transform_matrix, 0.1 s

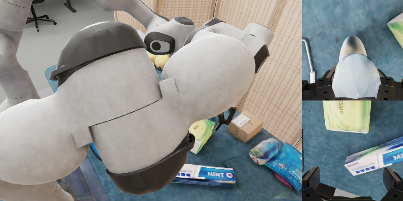R 538 -284 180, -44 1 -90, 35 -92 -18, 85. L 584 -65 117, 0 0 -100, -26 -97 0, 43. Camera 140 -627 698, 37 66 -65, 87 -49 0
right matrix: 0.826 0.352 -0.439 0.538 0.395 -0.919 0.006 -0.284 -0.402 -0.178 -0.898 0.180; gripper: 0.085
left matrix: 0.966 -0.257 -0.004 0.584 -0.257 -0.966 -0.003 -0.065 -0.004 0.004 -1.000 0.117; gripper: 0.043

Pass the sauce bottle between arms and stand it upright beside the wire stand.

right matrix: 0.828 0.359 -0.431 0.543 0.389 -0.921 -0.020 -0.287 -0.404 -0.151 -0.902 0.182
left matrix: 0.965 -0.261 0.006 0.586 -0.261 -0.965 -0.006 -0.070 0.007 0.004 -1.000 0.112; gripper: 0.003
